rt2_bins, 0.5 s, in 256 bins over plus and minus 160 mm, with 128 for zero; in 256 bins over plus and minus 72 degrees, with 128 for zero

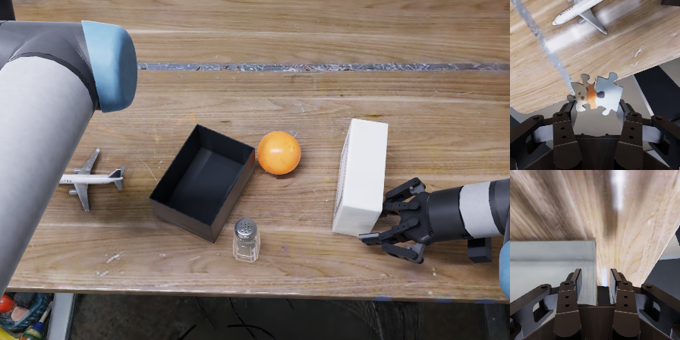R 394 -109 56, 13 73 -67, -98 18 0, 34. L 400 406 195, -31 14 -94, -43 -90 0, 46. Camera 92 77 796, 48 0 -88, 1 -100 0

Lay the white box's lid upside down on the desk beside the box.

0 129 126 129 128 128 128 255 128 128 128 128 128 128 126
